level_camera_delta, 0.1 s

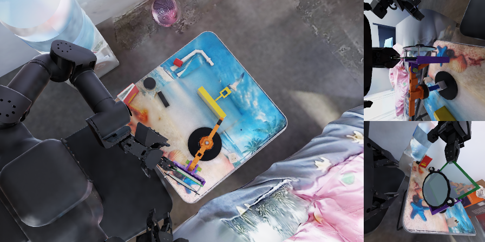R -87 1348 -189, -6 49 87, 72 62 -31, 59. L -37 1245 -15, 68 61 -40, 53 -5 85, 3. Camera 1497, 0 99 12, 100 0 0

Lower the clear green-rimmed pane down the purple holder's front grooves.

R500500500500500500501 L499511500500500500497
